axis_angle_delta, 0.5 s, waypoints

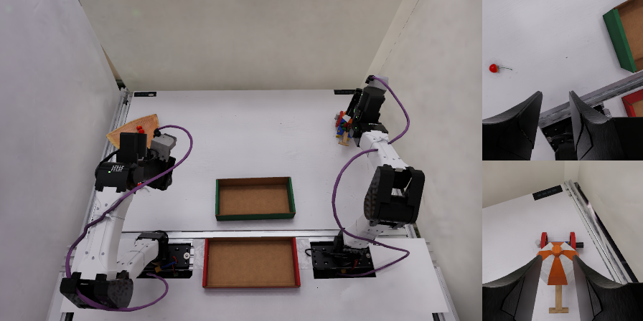R 485 -406 197, 87 -36 -33, -38 -93 0, 39. L 198 270 188, 52 -23 -82, -40 -92 0, 36. Camera -181 18 937, 51 1 -86, 0 -100 -1

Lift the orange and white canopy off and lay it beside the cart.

right position: 2.8 -1.0 -2.9; rotation: -0.17 -0.43 0.89 1.9; gripper: 4.0
left position: 0.0 0.0 0.0; rotation: -0.15 0.34 -0.93 0.1; gripper: 3.6
